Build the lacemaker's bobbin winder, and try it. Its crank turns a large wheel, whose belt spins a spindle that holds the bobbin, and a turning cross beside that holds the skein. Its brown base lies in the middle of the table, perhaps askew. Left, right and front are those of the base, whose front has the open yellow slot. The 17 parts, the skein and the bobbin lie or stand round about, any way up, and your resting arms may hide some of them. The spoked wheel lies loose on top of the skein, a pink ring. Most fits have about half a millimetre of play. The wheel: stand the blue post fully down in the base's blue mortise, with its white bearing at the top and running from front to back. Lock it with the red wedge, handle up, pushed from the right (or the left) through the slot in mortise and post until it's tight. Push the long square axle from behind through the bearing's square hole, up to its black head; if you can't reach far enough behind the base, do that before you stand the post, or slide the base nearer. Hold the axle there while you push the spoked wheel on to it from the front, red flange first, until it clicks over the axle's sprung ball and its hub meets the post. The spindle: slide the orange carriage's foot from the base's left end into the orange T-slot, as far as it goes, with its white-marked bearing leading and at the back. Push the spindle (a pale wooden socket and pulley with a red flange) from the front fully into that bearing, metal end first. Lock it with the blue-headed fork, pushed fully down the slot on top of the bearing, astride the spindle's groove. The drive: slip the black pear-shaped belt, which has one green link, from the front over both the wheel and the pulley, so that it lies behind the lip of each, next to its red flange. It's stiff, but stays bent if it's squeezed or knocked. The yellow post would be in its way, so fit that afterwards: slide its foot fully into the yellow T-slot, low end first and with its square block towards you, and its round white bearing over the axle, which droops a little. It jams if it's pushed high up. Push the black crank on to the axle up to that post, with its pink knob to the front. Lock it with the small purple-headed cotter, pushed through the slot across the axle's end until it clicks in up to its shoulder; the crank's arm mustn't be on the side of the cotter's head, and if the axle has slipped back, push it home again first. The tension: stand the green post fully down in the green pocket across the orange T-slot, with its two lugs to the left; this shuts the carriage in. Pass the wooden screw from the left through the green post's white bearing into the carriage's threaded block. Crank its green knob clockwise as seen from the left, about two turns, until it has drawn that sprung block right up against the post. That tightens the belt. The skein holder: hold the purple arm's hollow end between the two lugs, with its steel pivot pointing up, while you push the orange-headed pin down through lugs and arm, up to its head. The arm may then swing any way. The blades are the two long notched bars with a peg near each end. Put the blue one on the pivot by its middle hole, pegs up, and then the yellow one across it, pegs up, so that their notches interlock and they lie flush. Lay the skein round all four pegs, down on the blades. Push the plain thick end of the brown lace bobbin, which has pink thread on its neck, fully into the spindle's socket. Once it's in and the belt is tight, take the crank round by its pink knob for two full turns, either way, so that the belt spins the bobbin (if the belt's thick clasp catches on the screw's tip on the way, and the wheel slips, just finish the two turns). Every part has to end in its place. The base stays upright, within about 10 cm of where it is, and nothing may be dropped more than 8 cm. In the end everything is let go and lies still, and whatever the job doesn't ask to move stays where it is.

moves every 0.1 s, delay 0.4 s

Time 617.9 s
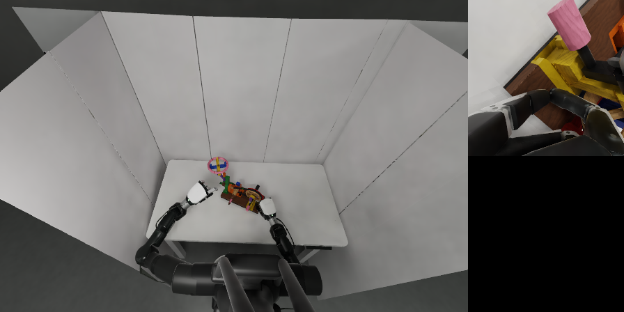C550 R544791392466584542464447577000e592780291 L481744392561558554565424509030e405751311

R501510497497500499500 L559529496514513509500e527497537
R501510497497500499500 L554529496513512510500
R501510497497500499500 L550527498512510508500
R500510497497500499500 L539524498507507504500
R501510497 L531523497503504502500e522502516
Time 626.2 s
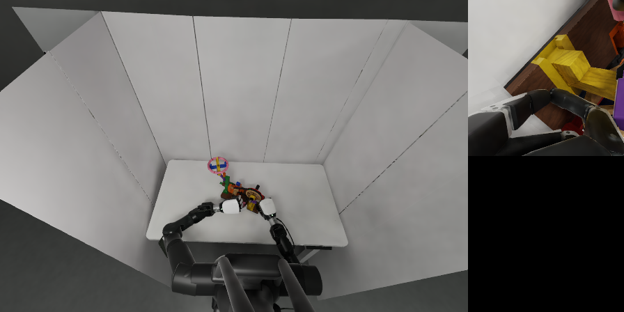C550 R544791392466584542464447577000e592780291 L521776389560556556580454460017e428751337

R500510497 L508481498502501497490
R501510497 L510480498502501497490e499491507
R501509497 L512481497502501497490e500491507
R501509497 L514484496502501498490
R501509497 L515488495
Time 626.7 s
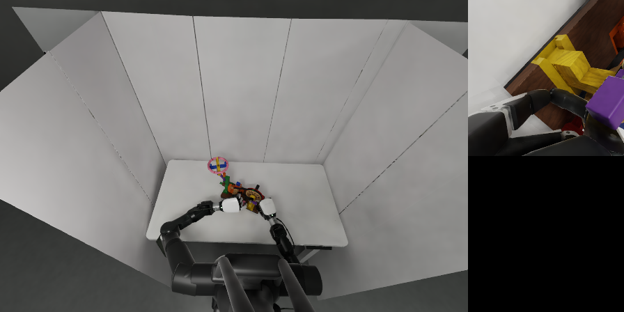C550 R544791392466584542464447577000e592780291 L521772389559557557581455461017e426748338

R501510497 L514491495
R501509497 L513496495
R500509497 L511499495
R500510497 L509500496
R501510497 L509501496
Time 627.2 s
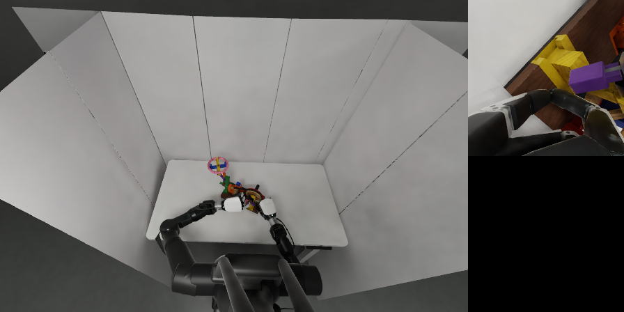C550 R544791392466584542464447577000e592780291 L525765388561554557579454460017e425746340

R501509497 L511501495
R501510497497500499500 L512502495
R501510497 L510502495
R500509497 L506502497
R500509497 L502501499
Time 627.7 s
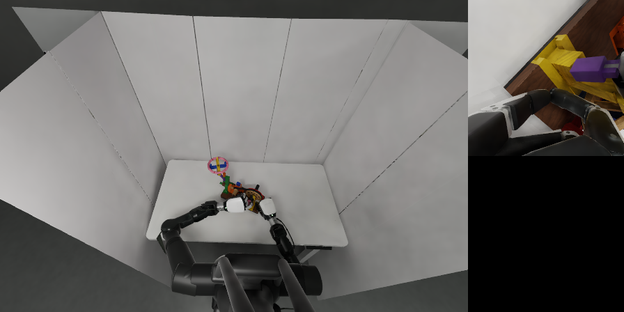C550 R544791392466584542464447577000e592780291 L528764386561554558579453460017e427746340

R501510497
R501510497
R501509497
R501509497
R501510497
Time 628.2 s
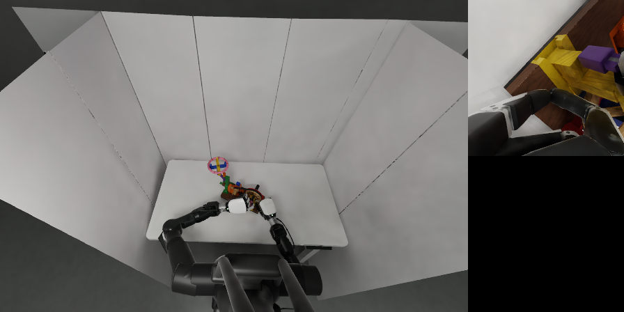C550 R544791392466584542464447577000e592780291 L531764385562554557578453459017e428747340

R501510497
R500509497
R501509497
R501510497
R501509497
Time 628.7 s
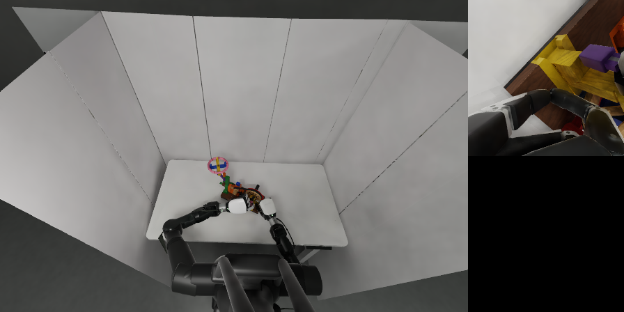C550 R544791392466584542464447577000e592780291 L531764385562554557578453459017e428747340

R500509497 L503502498
R501509497 L507504496
R501509497 L509506496
R501510497 L509507496
R500509497 L508508496
R500509497 L508510496
R501509497 L507511496
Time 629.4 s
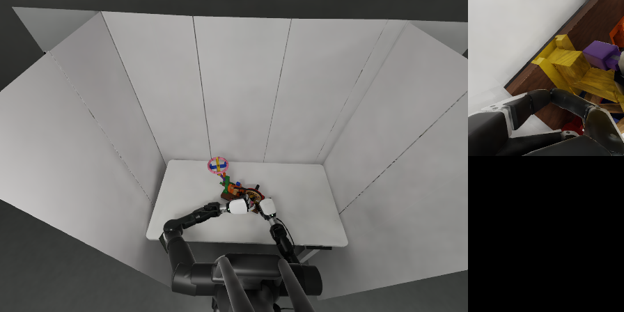C550 R544791392466584542464447577000e592780291 L533764384562553557578453459017e429748340

R501510497 L506512496
R501510497 L504512497
R501509497 L503513497
R500509497 L503516498
R500509497 L502519498
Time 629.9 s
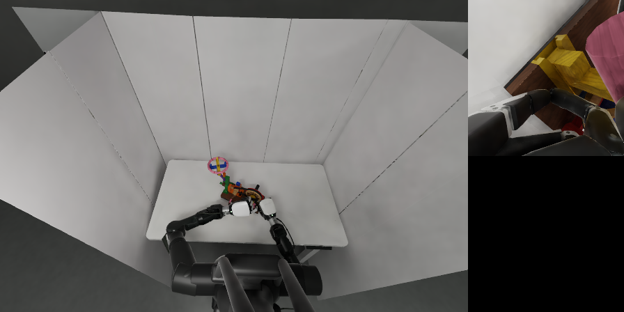C550 R544791392466584542464447577000e592780291 L536768383562553558578453459017e432751340

R500509497 L500523499498500503490
R501509497 L499526499498500504490
R501509497 L497529500497499505490
R500509497 L495532500497499506490
R500509497 L493535501496499507490
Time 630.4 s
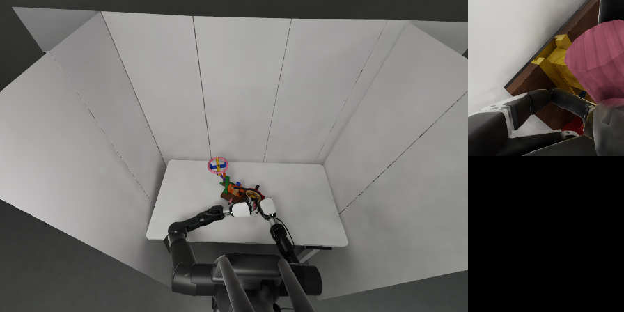C550 R544791392466584542465448578000e592780291 L537768383565549558576450458017e434753339

R500508497 L490538503496498508490
R500508498 L487540504495498509490
R500509497 L483543505495497510490
R500508497 L482543506495497510490
R500508498 L479544508494496511490
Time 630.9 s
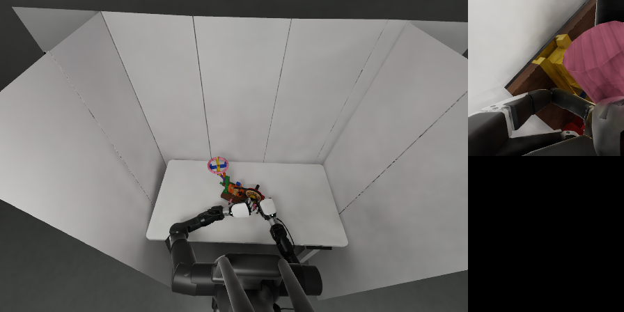C550 R544791392466584542465448578000e592780291 L537769383568545558573448456017e435754339

R500508498 L476543510494496511490
R500508497 L473543512494495512490
R500508497 L474542512494494512490
R500508497 L473541513495494512490
R500508498 L470541515495494512490
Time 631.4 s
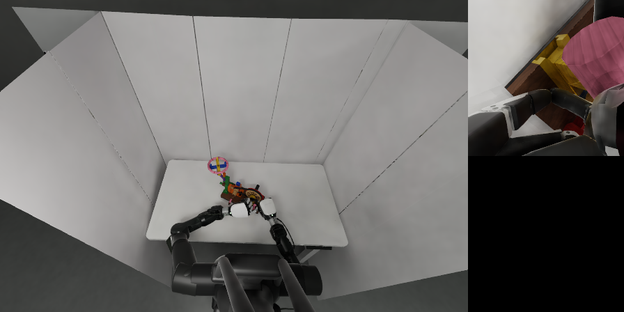C550 R544791392466584541465448578000e592780291 L537769382571543556570446453017e437755339

R500508497 L469540516495493512490
R500508497 L468539517495493512490
R500508498 L466538518494492512490
R500508498 L465537519495492513490
R500508497 L466537519495491513490
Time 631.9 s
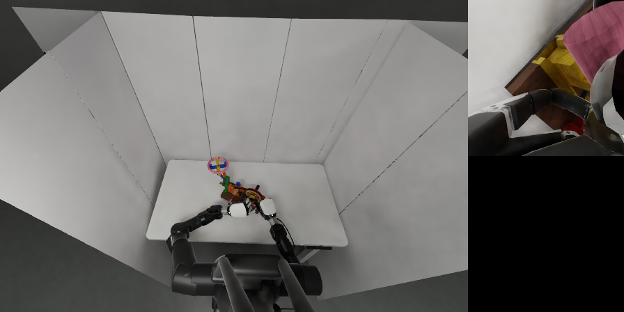C550 R544791392466584541465448578000e592780291 L536769382572542555568446451017e437754339

R500508497 L467537519495491512490
R500509497 L467537519496491512490
R500508498 L468536519496491512490
R500508497 L468536519496491512490
R500508497 L468536519496491511490
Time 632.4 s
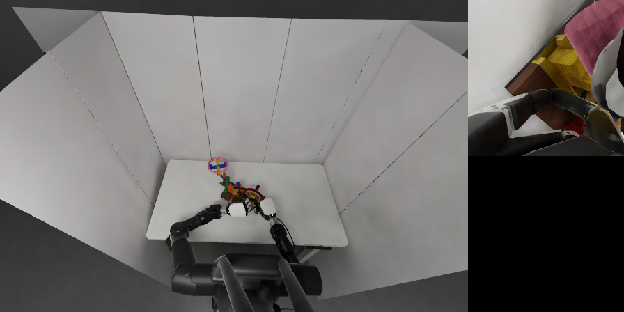C550 R544791392466584541465448578000e592780291 L535770382573543553568446451017e436754339

R500508497 L468536519496491511490
R499508497 L468536519496491511490
R499508498 L469536519496490512490
R500508497 L469536519496490512490
R500508497 L469536520496490511490
R500508498 L469536519496491511490
R500508497 L469536519496491511490
R500508497 L500500500500500500490
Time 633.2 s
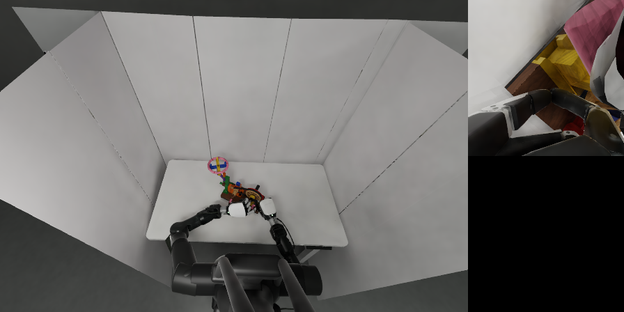C550 R544791392466584541465448578000e592780291 L534770382573543553568446451017e436754339

R500509498
R500508497 L496504502
R500508497 L496505502
R500508497 L505507501
R500508497 L512509500
R500508498 L510509501
R498508497 L507513500
R498508496 L505517500
R498508497 L503521500499499503490
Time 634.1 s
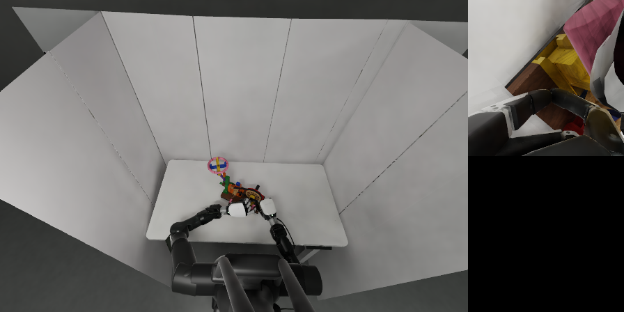C550 R544791392466584541465448578000e592780291 L535770382573543553568446450017e436754339

R498508497 L502523500498499504490
R497508496 L502525500497499505490
R497508496 L500526501497499506490
R498508496 L497528502497499507490
R498508496 L496530503497499507490
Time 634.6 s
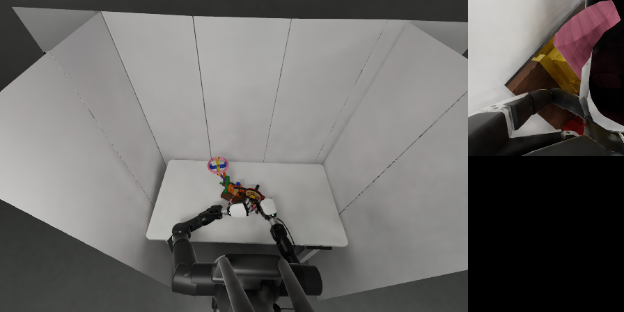C550 R544791392466584541466448578000e592780291 L536770382574539554566444450016e438755339

R497508496 L495530503497498508490
R497508497 L496530503496498508490
R497508497 L496530503496498509490
R498508497 L496530503496497509490
R498508497 L496529503496497509490
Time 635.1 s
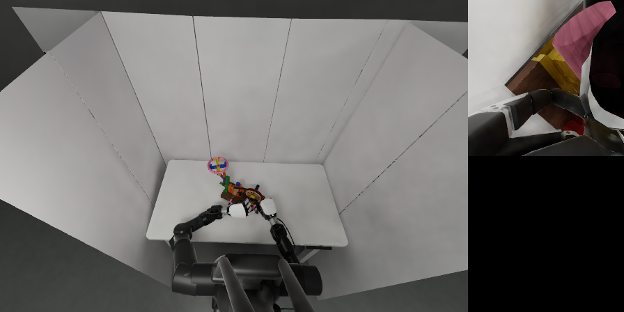C550 R544791392466584541466448578000e592780291 L536770382576537553564443448016e440756339

R498508497 L496530503496497509490
R497508497 L496530503496497509490
R497508496 L496530503496497509490
R498508497 L496530503496497509490
R498508497 L496530503496497509490
R498508497 L496530503496497509490
R497508496 L496530503496497509490
R497508496 L496530503496497509490
R498508497 L496529503496497509490
R498508497 L500500500500500500490
R498508497
R497508497 L500503500
R497508497 L500504500
R498508496 L499497501
R498508497 L498489502
R498508497 L498490502
R497508497 L498494501
R497507497 L499495501
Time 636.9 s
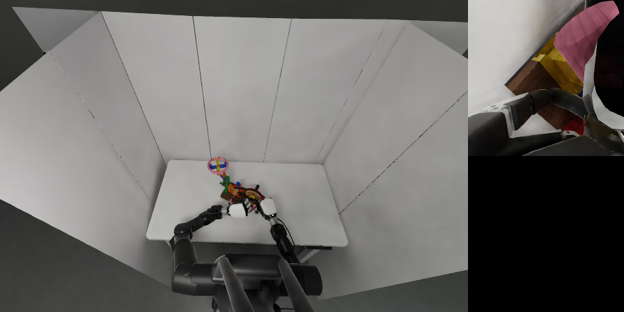C550 R544791392466584542466448578000e592780291 L536770382577536553563443448016e440756339

R498508496 L499495500
R498508496 L499495500
R498508497 L500495500
R497508496 L500496501
R497508496 L500497500
R498508497 L500497500
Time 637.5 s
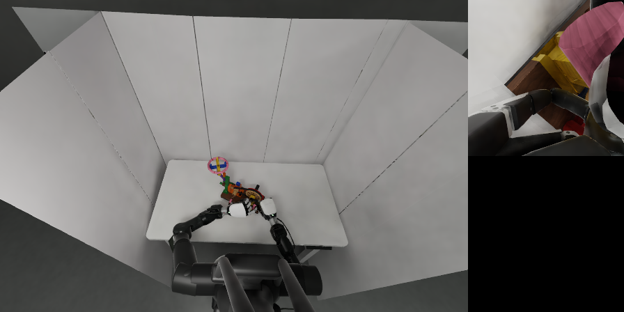C550 R544791392467585542465448578000e592780291 L536769382575538553565444449016e439755339

R498508497 L500498500
R497508496
R497508496
R498508497
R498508497
R497508496 L503504498
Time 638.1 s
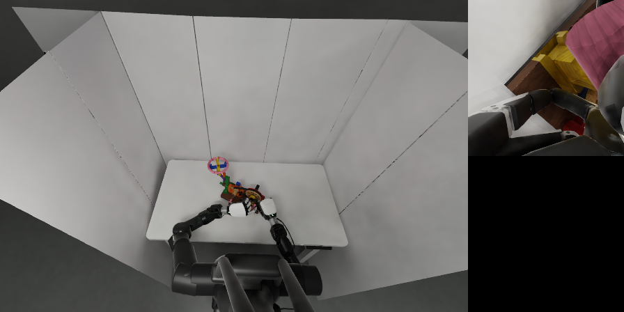C550 R544791393467585542465448578000e592780291 L536769383576539553565444449016e439755340

R498508497 L507508497
R498508497 L507513496
R498508496 L507515496
R498508497 L506517496
R497508497 L506517496
R497508496 L506518496499500503490
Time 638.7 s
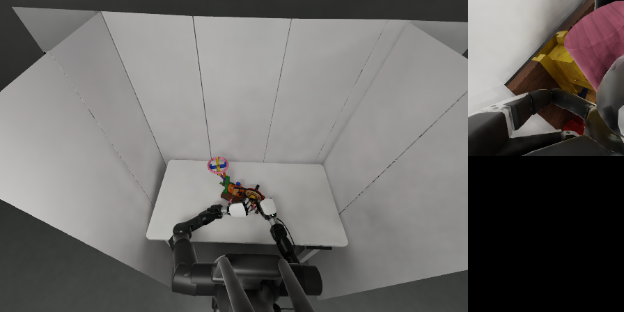C550 R544791392467585542465448578000e592780291 L536769383576537553564443449016e440756339

R498508497 L505520497498500503490
R498508497 L503522498498500504490
R497508496 L502524499498500505490
R497508496 L501524499497500505490
R498508497 L502524498497499506490
